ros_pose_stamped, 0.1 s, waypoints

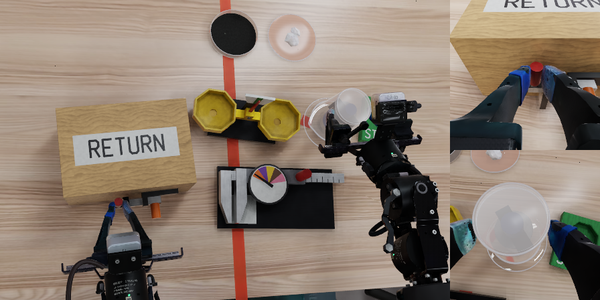R 377 -173 89, 78 8 -62, 10 -99 1, 65. L 231 200 77, 96 9 -27, 10 -100 0, 11. Camera 152 207 873, 20 -20 -96, -4 -98 20
right_pose: {position: {x: 0.3773, y: -0.1732, z: 0.0885}, orientation: {x: -0.899, y: -0.047, z: -0.434, w: 0.020}}
right_gripper: {position: 0.0645}
left_pose: {position: {x: 0.2313, y: 0.1996, z: 0.0766}, orientation: {x: -0.797, y: -0.039, z: -0.602, w: 0.027}}
left_gripper: {position: 0.0113}

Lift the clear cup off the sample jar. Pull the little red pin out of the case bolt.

right_pose: {position: {x: 0.3786, y: -0.1721, z: 0.1524}, orientation: {x: -0.897, y: -0.046, z: -0.439, w: 0.020}}
right_gripper: {position: 0.0573}
left_pose: {position: {x: 0.2134, y: 0.2068, z: 0.1068}, orientation: {x: -0.835, y: -0.038, z: -0.549, w: 0.023}}
left_gripper: {position: 0.0000}
